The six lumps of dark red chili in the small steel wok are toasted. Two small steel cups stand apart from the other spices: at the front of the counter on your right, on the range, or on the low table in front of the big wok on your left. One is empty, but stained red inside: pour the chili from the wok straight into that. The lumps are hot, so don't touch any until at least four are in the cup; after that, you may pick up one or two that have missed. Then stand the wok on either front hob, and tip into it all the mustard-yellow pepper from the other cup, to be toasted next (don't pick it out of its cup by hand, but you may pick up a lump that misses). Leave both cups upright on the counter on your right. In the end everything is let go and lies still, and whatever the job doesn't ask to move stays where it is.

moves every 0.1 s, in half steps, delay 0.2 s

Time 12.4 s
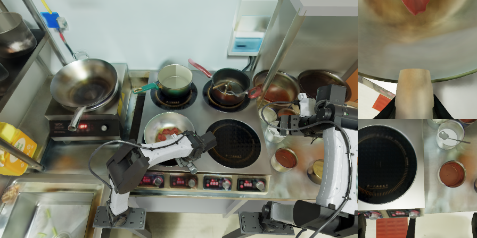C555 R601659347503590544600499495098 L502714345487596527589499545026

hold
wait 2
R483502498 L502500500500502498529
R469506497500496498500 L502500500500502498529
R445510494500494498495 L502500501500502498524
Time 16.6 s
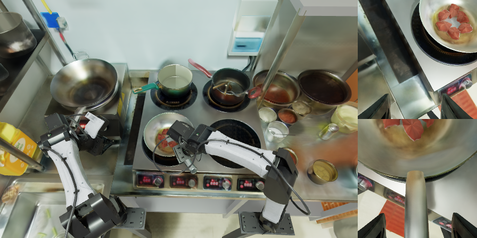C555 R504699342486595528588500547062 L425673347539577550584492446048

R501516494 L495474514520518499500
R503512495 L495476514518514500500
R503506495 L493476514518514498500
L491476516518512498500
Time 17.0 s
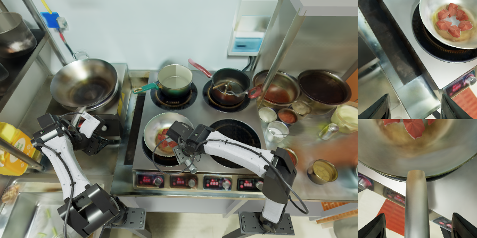C555 R504701342487596526588499547062 L422672347541576550582494442048

L495478515518510498500
L501478514516510498500
L507478513516508498500
L508478515516506498500
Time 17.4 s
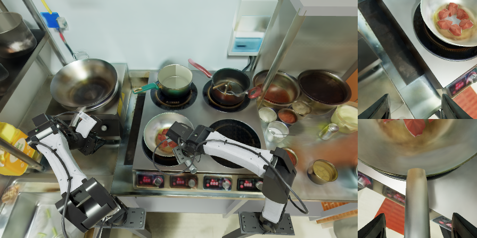C555 R504701342487596526588499548062 L420672347542576550580495440048

L508480515514504497500
L508480515514504497500
L505482513512504499500
L502486510510504500500
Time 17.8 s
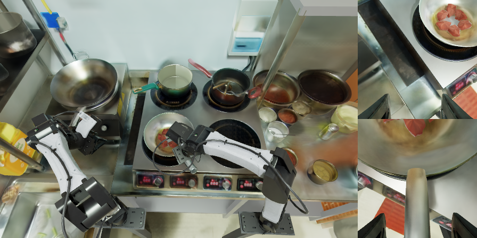C555 R504701341487596526588499548062 L421671348544574551579496439048

L501492506508502500500
L501496504
hold
hold
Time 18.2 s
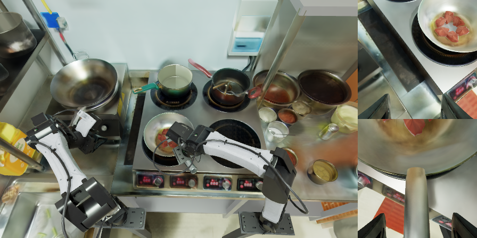C555 R504701341487596526588499548062 L421669349545572553578497437048

hold
hold
hold
L500502498
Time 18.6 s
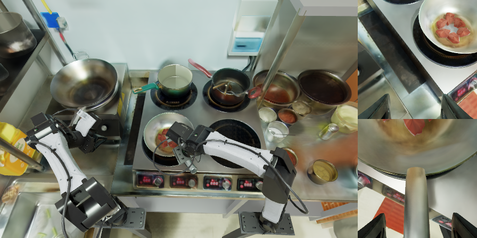C555 R504701341487596526588499548062 L421669349545572553578498437048

L500504498
L500504498
L500504498
L500504498
L500504498
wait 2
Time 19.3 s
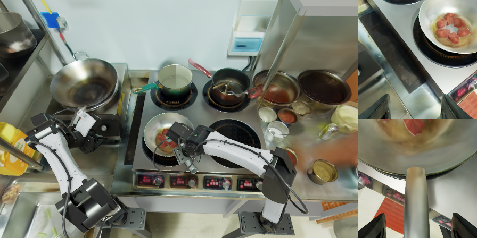C555 R504701341487596526588499548062 L421669349545572554578498437048

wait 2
R497522503
R495544503
R493564506
R488572509
R485566514
R483558516503500505500
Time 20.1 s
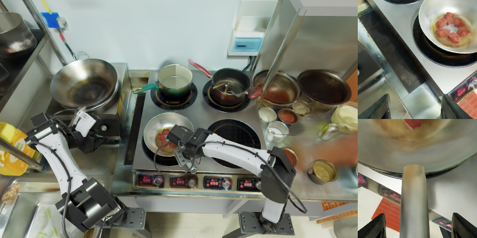C555 R505709341489596524588498548062 L421669349545572553578498438048

R483544516506500507500
R483534516506500507500
R487522513503500505500
R491512512
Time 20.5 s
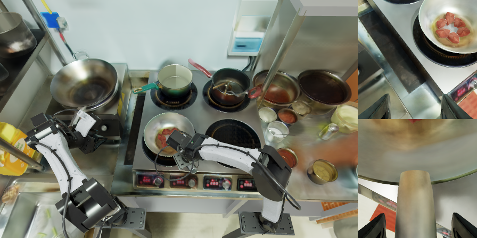C555 R504717342488596525588498548062 L421669349545572553578498438048

R496510509
R497510507
R499510506
R499510504
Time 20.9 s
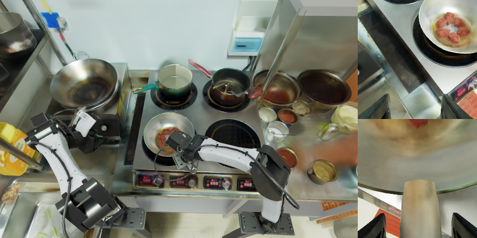C555 R503717342487596526588499548062 L421669349545572553578498438048

R501508504500500500460
R500506502500500500460
R502502500500500500460
R500502500500500500474
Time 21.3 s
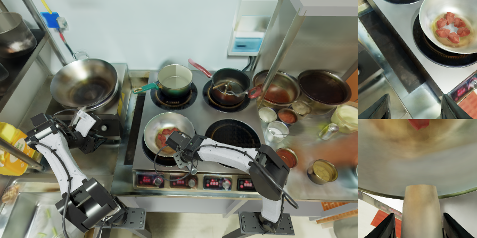C555 R503718343487596526588499548027 L421669349545572553578498438048

R500502500500500500474
R500502500500500500474
R500488500
R500474500
R502454500
R500432500
R499410502
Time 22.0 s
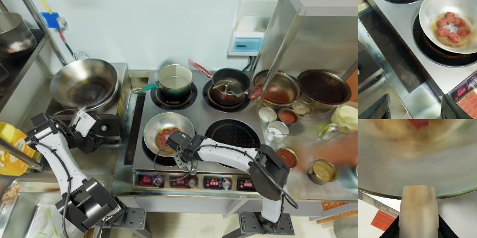C555 R503717342487596525588499548027 L421669349545572553578498438048

R494394508505500503490
R490404517510502508490
R481418525515502513490
R473430533520502516490
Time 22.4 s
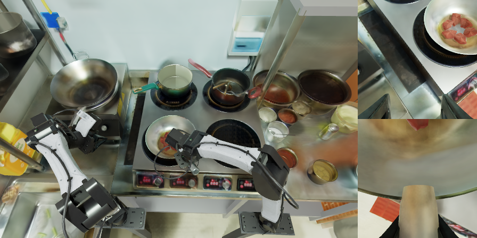C555 R506712338494598517587497549027 L421669349545572553578498438048

R469432536523502517490
R468432538523502519490
R468432540523502519490
R468436538523502519490
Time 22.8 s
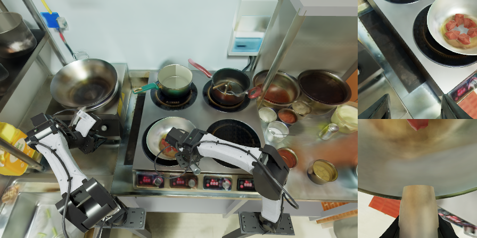C555 R507711337495599515587497549027 L421669349545572553578498438048

R473444533523502517490
R482458527519502512490
R492468518514502509490
R495474514510502506490
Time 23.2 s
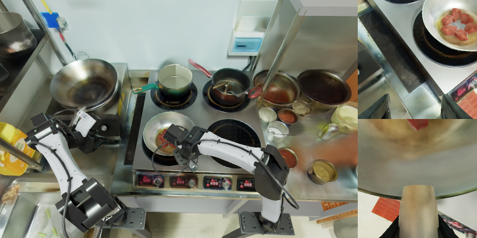C555 R503707341490597521587498549027 L421669349545572553578498438048

R496482507506502507490
R495490505503502505490
R497498503
R498502500
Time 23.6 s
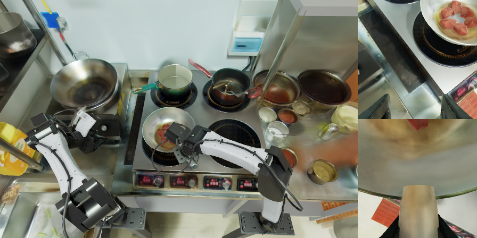C555 R503703342487596525587499548027 L421669349545572553578498438048

R500504498
R500504498
R500504498
R518494498500498498490
R537484500501496496490
R563478496503492493490
R585476493502490491490
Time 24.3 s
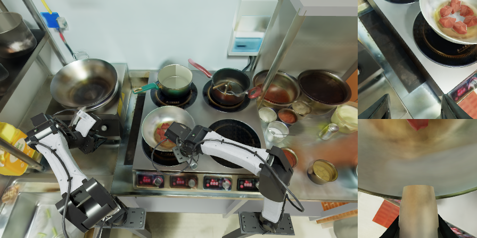C555 R504701343486595527587499549027 L421669349545572553578498438048

R598484488501488487490
R601492485501488485490
R599502483500486484490
R598506481498486484490
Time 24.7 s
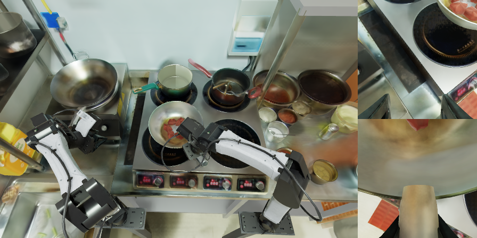C555 R516696344486594530587497550027 L421669349545572553578498438048

R596506482498484484490
R595504484496484484490
R592504483497484486490
R591506483497484486490
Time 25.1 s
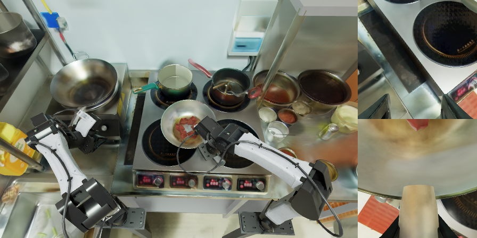C555 R531693343489594532584491553027 L421669349545572553578498438048

R588508480495484487490
R586510480493482487490
R584512481491482488490
R581512479491482488490
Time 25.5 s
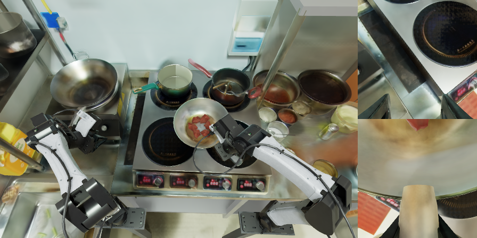C555 R547690343493593536582485555027 L421669349545572553578498438048

R577514476489482490490
R574514475488480493490
R570514475488480493490
R566516476486480495490
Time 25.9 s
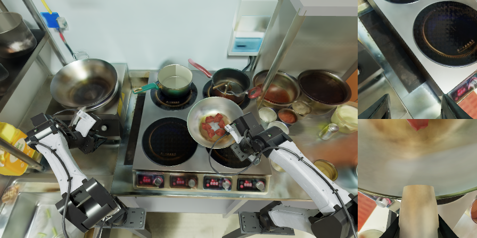C555 R566687342500592538579477556027 L421669349545572553578498438048

R560518476485478497490
R559518478484478500490
R557518479484478502490
R551518480484476504490
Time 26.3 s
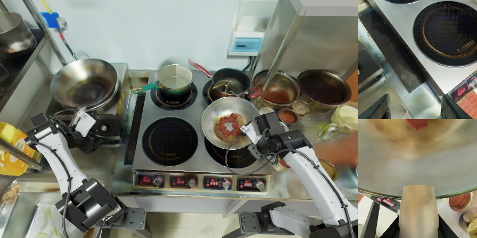C555 R580685341507592539577470557027 L421669349545572553578498438048

R547516481485476508490
R541516484486474509490
R540514487486474511490
R537510491489474513490
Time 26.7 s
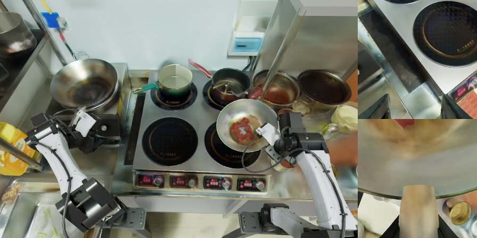C555 R599684338516592535573465559027 L421669349545572553578498438048

R534508496491474514490
R534504504493474516490
R533506511494474518490
R534510513494474518490
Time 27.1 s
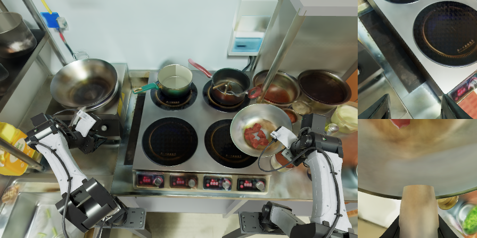C555 R613682334523592532569461561027 L421669349545572553578498438048

R534514515496476517490
R537514518498476519490
R538514524500478518490
R541514527502478516490
